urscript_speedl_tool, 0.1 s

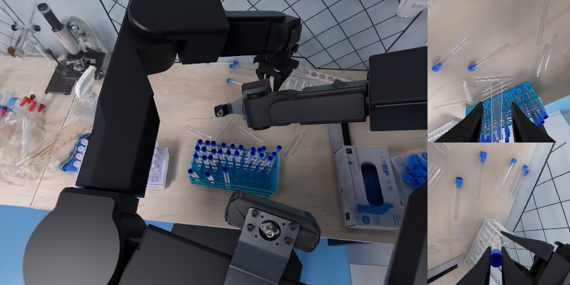R 101 547 385, 15 71 68, -20 -66 73, 11. L 140 575 434, -4 95 -30, 78 -15 -60, 31. Base. Camera 722, -3 91 42, 100 4 0

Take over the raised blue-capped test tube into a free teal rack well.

speedl(in_tool([0.041, -0.024, -0.021, 0.21, 0.20, 0.06]), a=5) # right
rq_move(255) # right
speedl(in_tool([0.004, -0.017, -0.019, -0.04, -0.07, 0.02]), a=5) # left
rq_move(173) # left
set_base([0.000, 0.000, 0.00])
